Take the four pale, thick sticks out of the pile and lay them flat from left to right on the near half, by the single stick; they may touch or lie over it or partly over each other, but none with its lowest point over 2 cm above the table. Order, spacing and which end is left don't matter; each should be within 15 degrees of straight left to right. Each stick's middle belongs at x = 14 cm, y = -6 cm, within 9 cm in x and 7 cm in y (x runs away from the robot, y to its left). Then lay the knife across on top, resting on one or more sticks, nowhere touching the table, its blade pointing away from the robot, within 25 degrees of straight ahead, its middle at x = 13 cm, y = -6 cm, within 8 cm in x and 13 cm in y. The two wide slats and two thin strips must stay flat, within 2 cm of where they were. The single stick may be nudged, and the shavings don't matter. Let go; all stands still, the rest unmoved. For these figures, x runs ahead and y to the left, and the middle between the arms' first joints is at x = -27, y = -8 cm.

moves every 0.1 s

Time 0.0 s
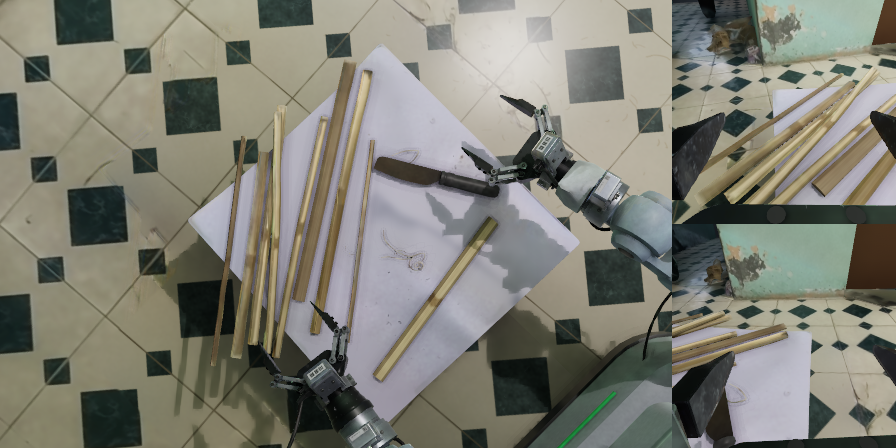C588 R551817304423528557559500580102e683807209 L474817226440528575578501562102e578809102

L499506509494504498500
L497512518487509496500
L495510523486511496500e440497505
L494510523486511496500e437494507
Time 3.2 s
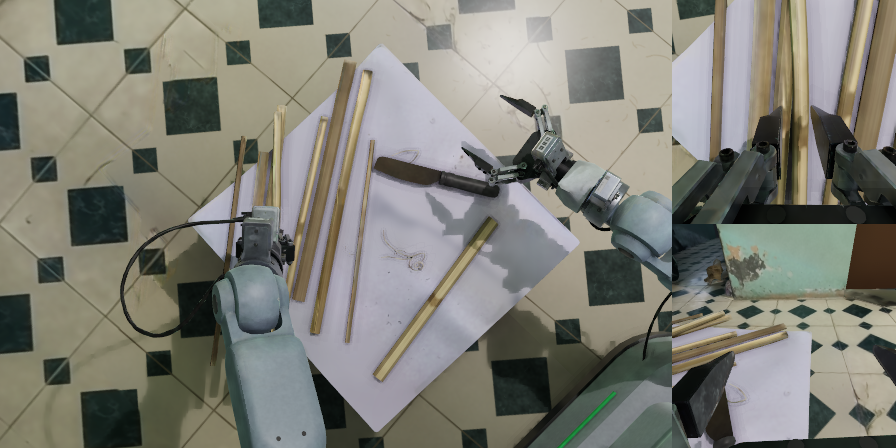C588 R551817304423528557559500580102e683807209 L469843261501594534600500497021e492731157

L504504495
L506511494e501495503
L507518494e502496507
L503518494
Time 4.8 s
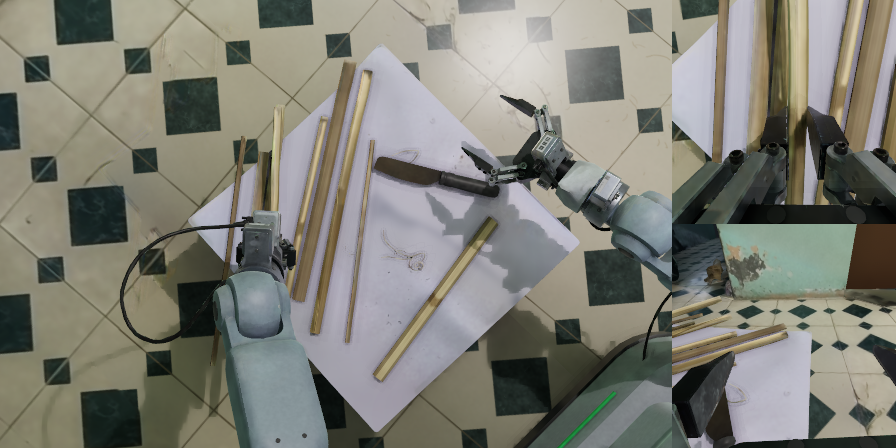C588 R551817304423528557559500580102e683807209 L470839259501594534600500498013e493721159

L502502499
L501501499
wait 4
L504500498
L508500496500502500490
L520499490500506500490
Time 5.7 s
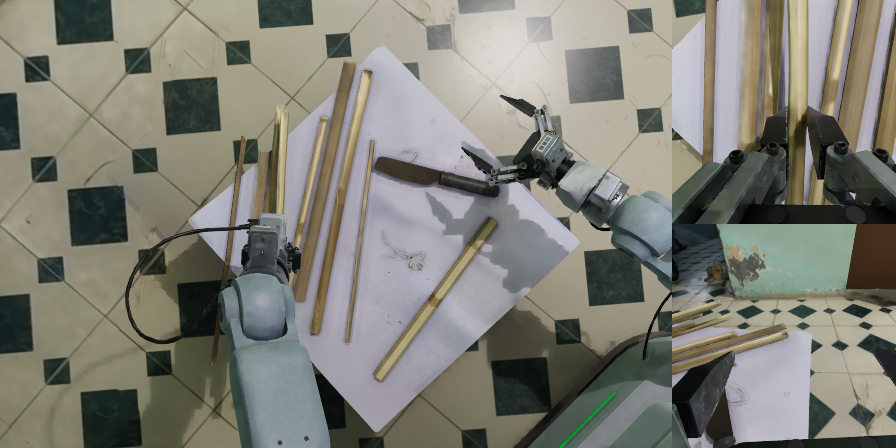C588 R551817304423528557559500580102e683807209 L473840258502594534600500495014e492719158

L528499485500509500490e500480493
L530500485500509500490e501479496
L529500483499509500490
L531499482500509500490
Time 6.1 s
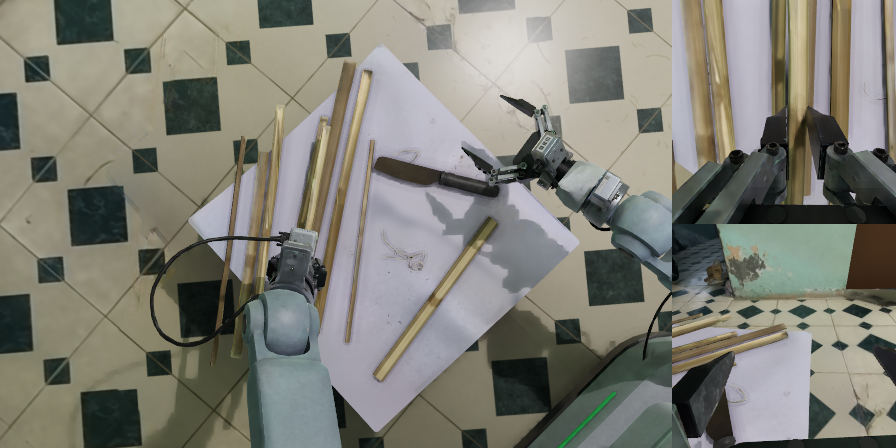C588 R551817304423528557559500580102e683807209 L484840252506594533598500482014e492713155

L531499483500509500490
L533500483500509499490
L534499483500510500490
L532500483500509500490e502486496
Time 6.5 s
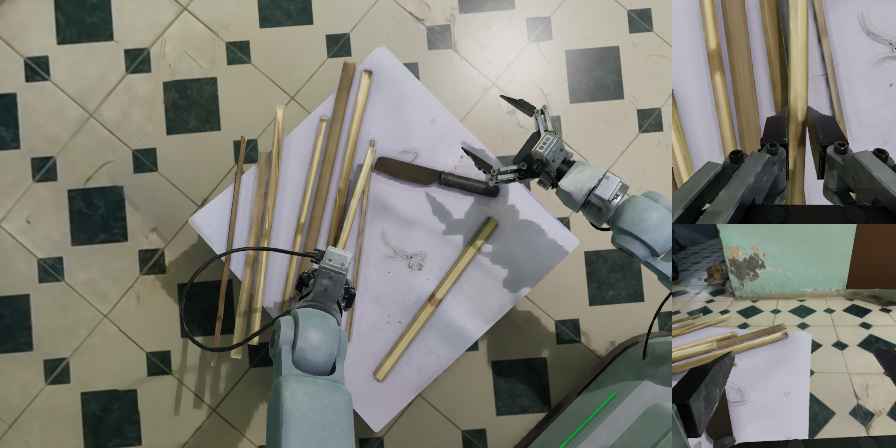C588 R551817304423528557559500580102e683807209 L497840245510594532595501469014e492710151

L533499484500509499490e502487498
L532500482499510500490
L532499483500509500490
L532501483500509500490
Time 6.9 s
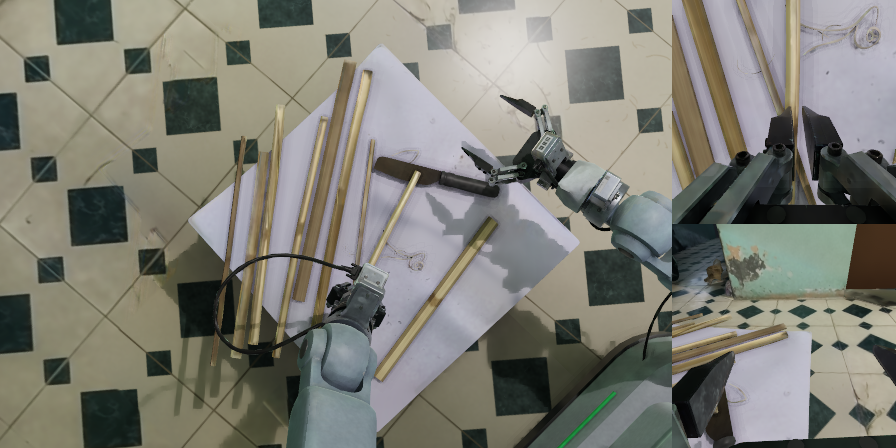C588 R551817304423528557559500580102e683807209 L510840238514594530590501456004e492706150

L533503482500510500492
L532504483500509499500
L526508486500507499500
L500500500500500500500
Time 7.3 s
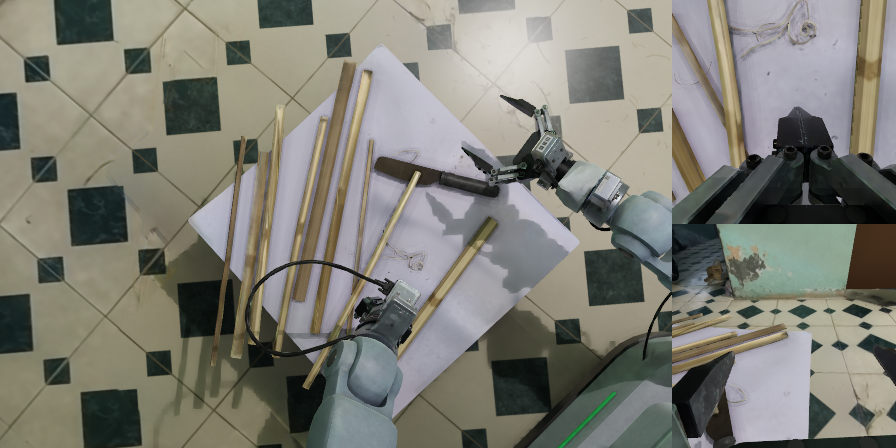C588 R551817304423528557559500580102e683807209 L521842232518594529585500447000e492705149

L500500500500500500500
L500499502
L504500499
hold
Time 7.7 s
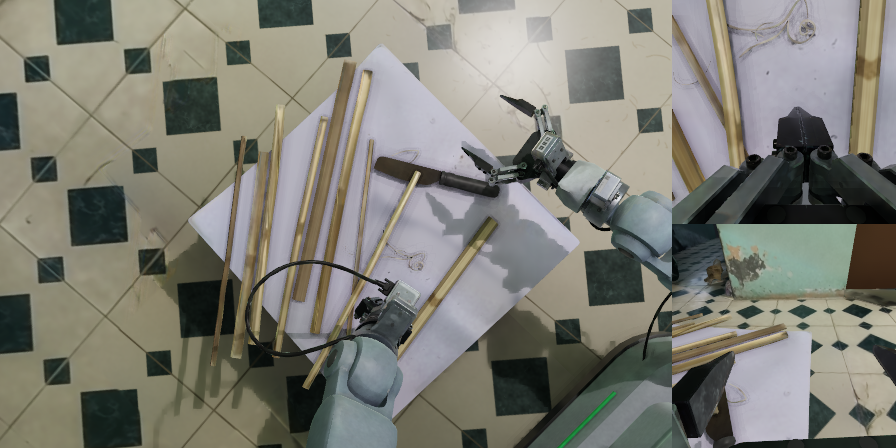C588 R551817304423528557559500580102e683807209 L521842233518594529585500447000e492705150

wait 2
L491501507500498500523
L483501512500496500523
L484500512500497500518
L487500510500497500505
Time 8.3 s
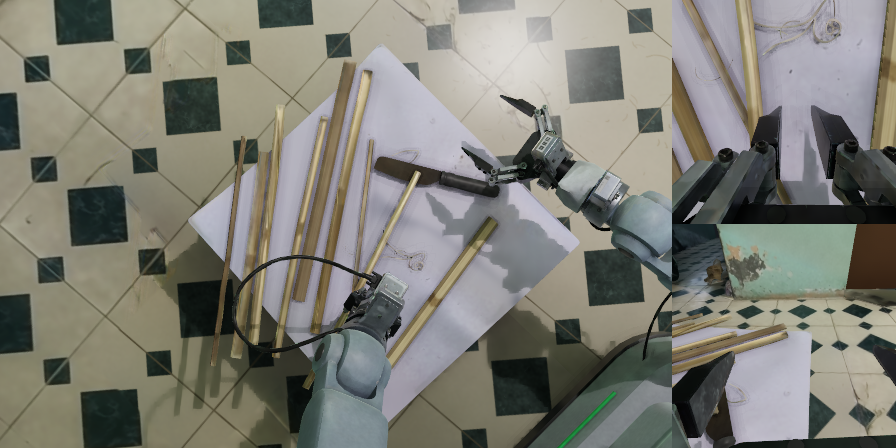C588 R551817304423528557559500580102e683807209 L516842236517594529586500450022e492706151

L489501510
L489501509500498500500
L491500508501497500500
L492500507
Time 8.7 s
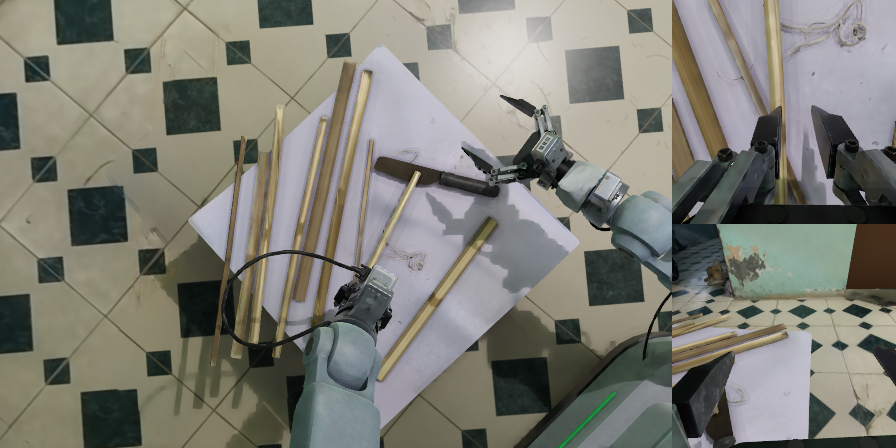C588 R551817304423528557559500580102e683807209 L512843238516594530588500453022e492707152

L493500505
L493500506500498500500
L494500506
L495500506
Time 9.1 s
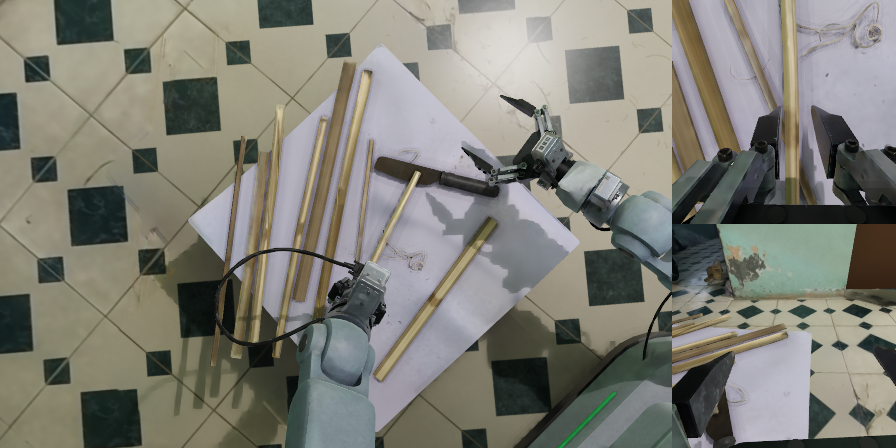C588 R551817304423528557559500580102e683807209 L509843240516594530589500454022e492708153

L496499504
L499499502
hold
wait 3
L502502504
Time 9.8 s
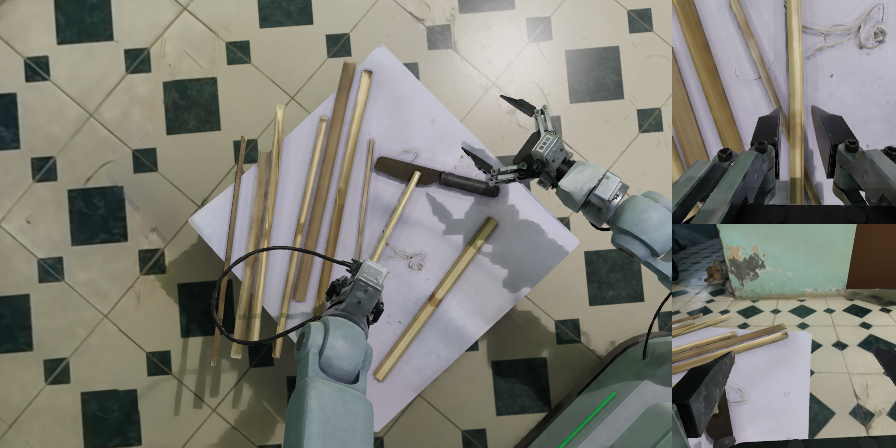C588 R551817304423528557559500580102e683807209 L509843241516594530589500454022e493708153

L505504506500499500500
L505511505
L504517504
L502517502
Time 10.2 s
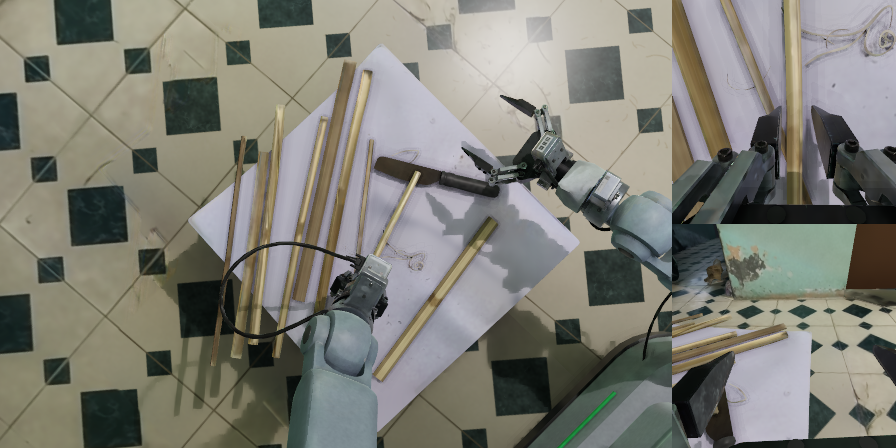C588 R551817304423528557559500580102e683807209 L511848242515594530589500455022e493711156

L501513501
L498506501500500501478
L497502502500500501478
L498500501500500500488
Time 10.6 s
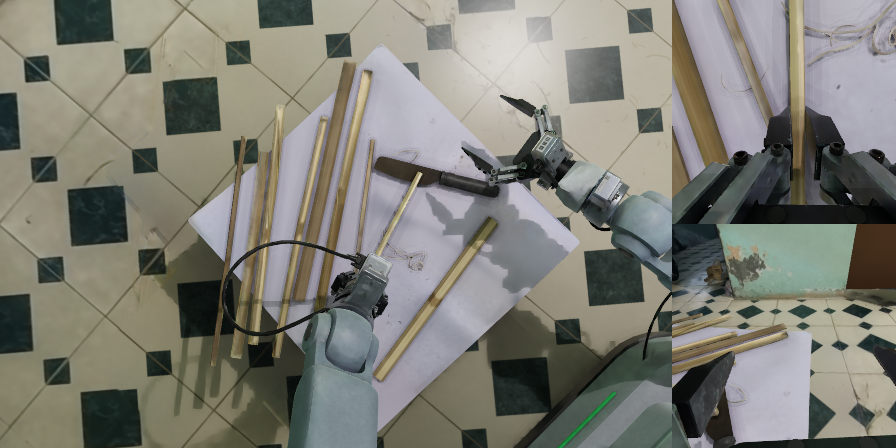C588 R551817304423528557559500580102e683807209 L511850243515594530589500455010e493713157

L498500500500500500491
L499497500500500500491
L499494500500500500491
L499478500
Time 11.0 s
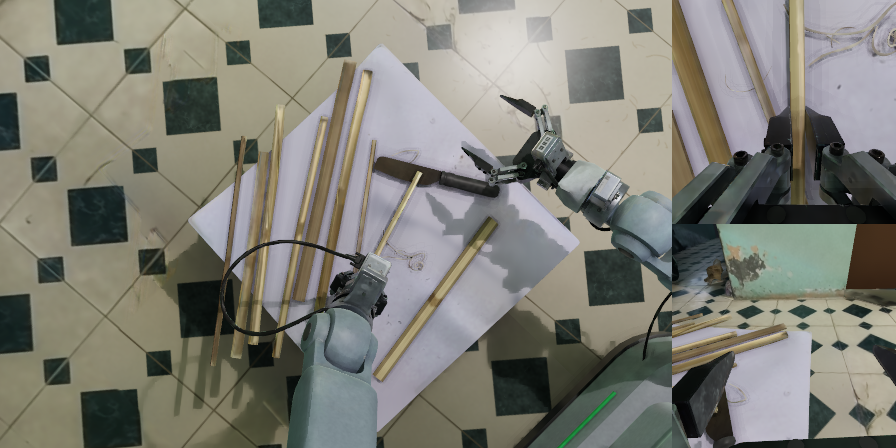C588 R551817304423528557559500580102e683807209 L510848243515594530589500455010e493712157

L500464500
L500474502
L501491502
L501500498
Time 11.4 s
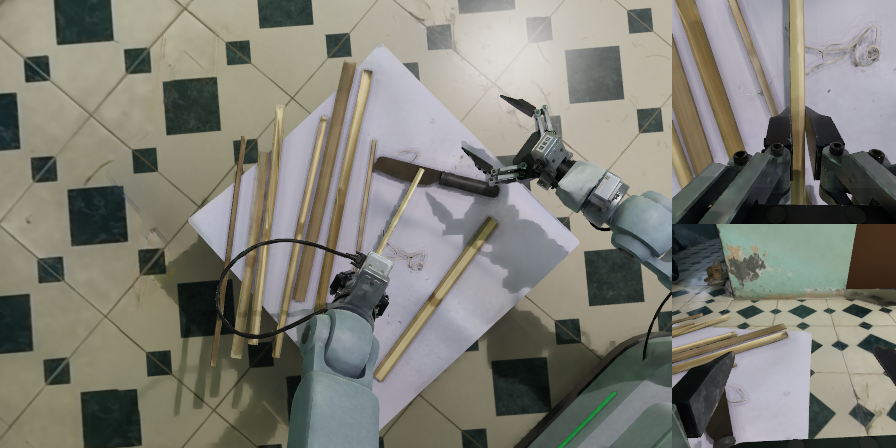C588 R551817304423528557559500580102e683807209 L510840243515594531589501455010e493707154

hold
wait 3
L509500498497500496491
L519500496495501492491
L527500498493503489491
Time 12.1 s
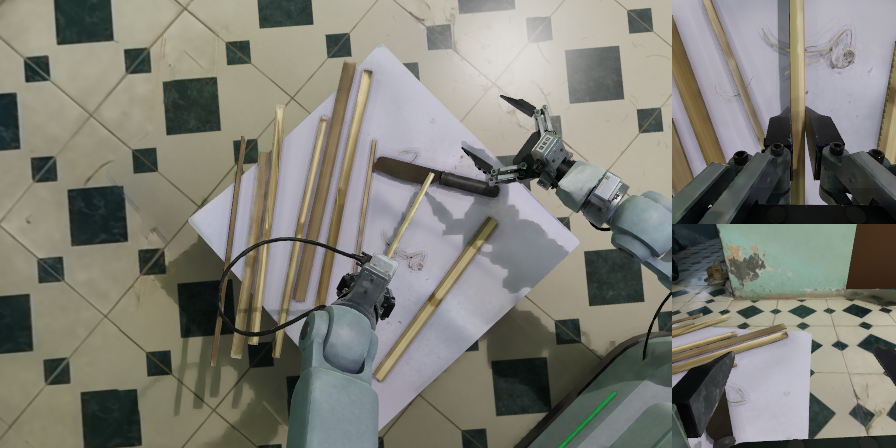C588 R551817304423528557559500580102e683807209 L516840241524594525588490454010e494707156

L532500497492503487491
L521500500495502491491
L521501499494502491491
L530500497492502488491e507507522
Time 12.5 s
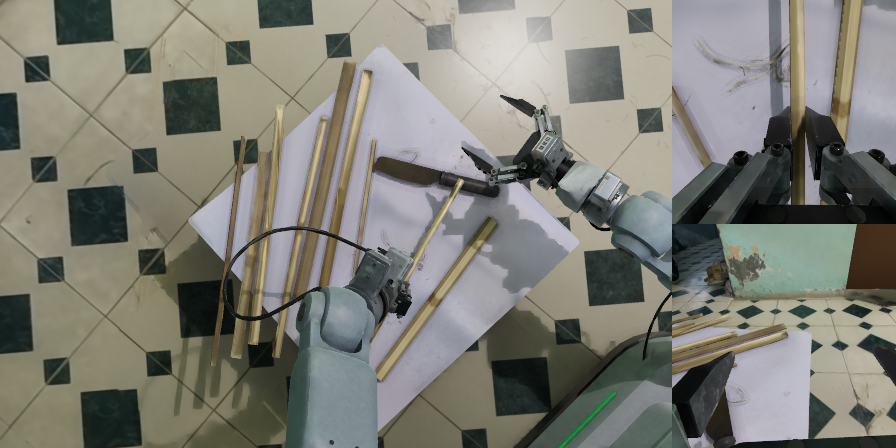C588 R551817304423528557559500580102e683807209 L528839240540591514583470453010e495710162

L523500500495502491491
L521502498494502491491
L529502495492503488491
L523503498494502491491
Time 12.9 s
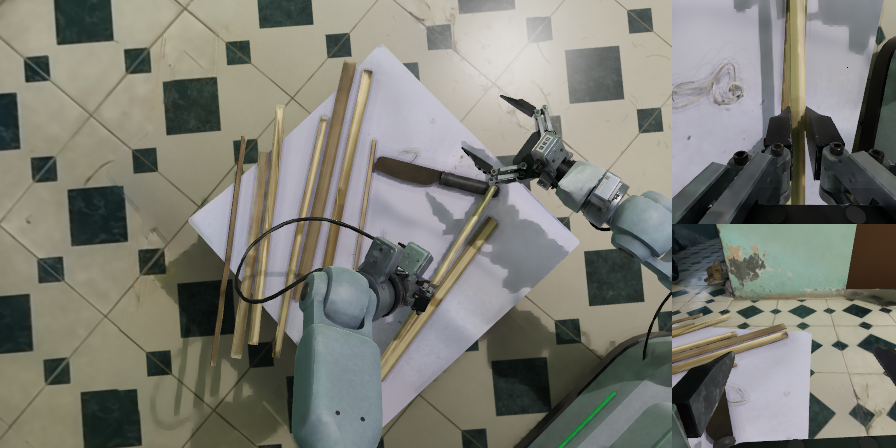C588 R551817304423528557559500580102e683807209 L540839238554584503575453454010e498714170

L522504499494502491491
L528503498493502488491
L524504499494502490491
L517508499495502493491
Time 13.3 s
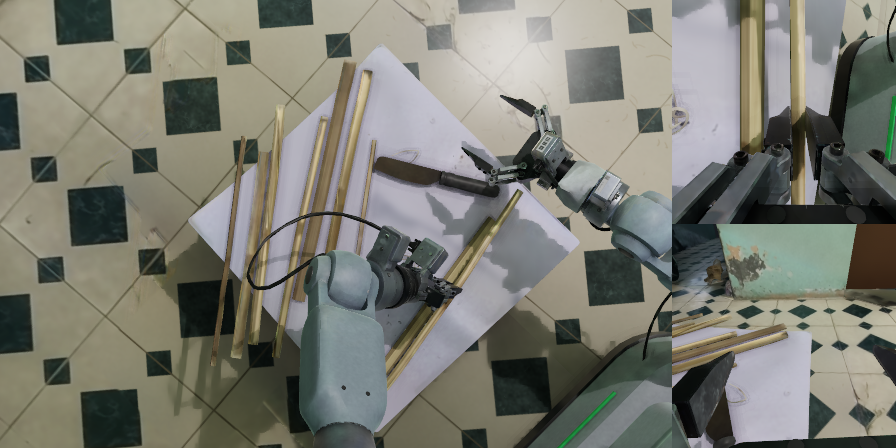C588 R551817304423528557559500580102e683807209 L550840236566575494566439456010e500721176

L516509500496501493491
L517510498496501493491
L513508499497501495491
L509506501498501497491
